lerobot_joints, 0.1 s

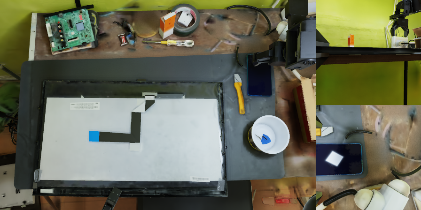R joints -67 -41 84 -92 -141 32 -71, 457 -149 105, 15 -2 -99, -7 -100 1, 92. L joints 52 21 16 -78 -99 -28 72, 81 312 10, 89 -45 -1, -1 0 -100, 10. Camera 145 202 867, 23 -2 -97, 0 -100 2
{"right_j1.pos": -67.4, "right_j2.pos": -41.4, "right_j3.pos": 83.6, "right_j4.pos": -91.5, "right_j5.pos": -141.5, "right_j6.pos": 31.7, "right_j7.pos": -71.0, "right_grip.pos": 86, "left_j1.pos": 51.6, "left_j2.pos": 20.8, "left_j3.pos": 15.6, "left_j4.pos": -78.2, "left_j5.pos": -99.5, "left_j6.pos": -28.3, "left_j7.pos": 72.3, "left_grip.pos": 9}

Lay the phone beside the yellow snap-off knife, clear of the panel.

{"right_j1.pos": -67.4, "right_j2.pos": -41.4, "right_j3.pos": 83.6, "right_j4.pos": -91.5, "right_j5.pos": -141.5, "right_j6.pos": 31.7, "right_j7.pos": -71.0, "right_grip.pos": 86, "left_j1.pos": 51.0, "left_j2.pos": 20.6, "left_j3.pos": 15.3, "left_j4.pos": -77.2, "left_j5.pos": -99.9, "left_j6.pos": -27.9, "left_j7.pos": 73.0, "left_grip.pos": 0}
